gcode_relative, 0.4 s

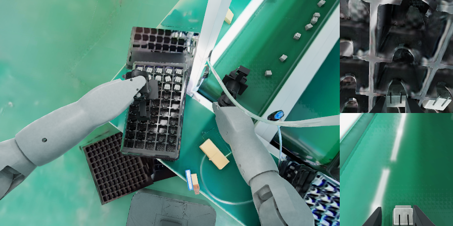R 834 -154 5, 89 -27 -36, -30 -95 -2, 29. L 630 210 116, 17 3 -98, -23 97 -1, 17. Camera 404 68 918, 20 5 -98, 19 -98 -1

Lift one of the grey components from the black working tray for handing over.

T1 G91 G1 X-16.3 Y16.4 Z21.6 A-0.4 B-1.1 C0.2 S29.5
T2 G91 G1 X0.1 Y0.1 Z17.9 A0.0 B0.0 C0.0 S10.2
